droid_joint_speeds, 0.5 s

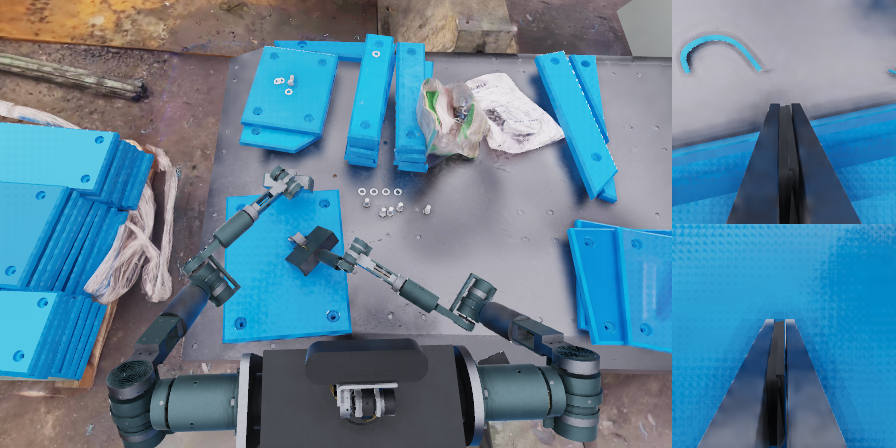R joints -64 100 34 -69 8 43 13, 458 162 127, 50 57 -65, 73 -68 -3, 0. L joints -132 -96 143 -47 -22 65 -37, 663 160 92, 29 -9 -95, -14 -99 6, 0. Camera 27 42 1396, 36 -2 -93, -3 -100 1

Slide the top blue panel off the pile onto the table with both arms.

[0.00, -0.02, -0.05, -0.04, -0.02, 0.02, 0.07, 1.00, 0.01, 0.01, 0.00, -0.04, -0.02, 0.07, 0.00, 1.00]
